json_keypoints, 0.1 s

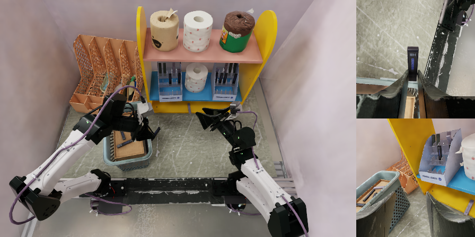R 255 -136 279, 73 63 26, 68 -64 -37, 46. L 159 68 256, 12 -86 -49, -93 -27 25, 13. Camera -178 -8 951, 51 -3 -86, -1 -100 3
{"right": {"points": [166.8, -212.2, 248.1, 232.1, -115.2, 290.9, 277.0, -157.3, 266.7]}, "left": {"points": [144.8, 171.4, 315.6, 144.0, 63.6, 260.5, 174.3, 72.5, 252.3]}}

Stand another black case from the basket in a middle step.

{"right": {"points": [146.2, -201.4, 249.2, 195.5, -98.6, 299.2, 246.3, -130.8, 271.6]}, "left": {"points": [157.1, 155.8, 320.1, 157.6, 39.6, 288.5, 176.3, 43.0, 282.4]}}
